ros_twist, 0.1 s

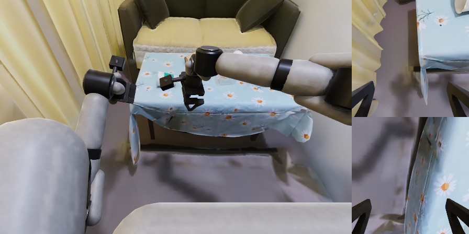R 571 11 115, 20 10 -98, 97 13 21, 89. L 589 274 134, 74 11 -66, -4 -98 -21, 89. Base. Camera 64 59 534, 70 0 -71, 0 -100 0

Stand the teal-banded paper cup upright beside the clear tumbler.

right_twist: {linear: {x: 0.000, y: 0.000, z: 0.000}, angular: {x: 0.00, y: 0.00, z: 0.00}}
right_gripper: {position: 0.089}
left_twist: {linear: {x: 0.000, y: 0.000, z: 0.000}, angular: {x: 0.00, y: 0.00, z: 0.00}}
left_gripper: {position: 0.090}
cmd_vel: {linear: {x: 0.046, y: 0.015}, angular: {z: 0.00}}
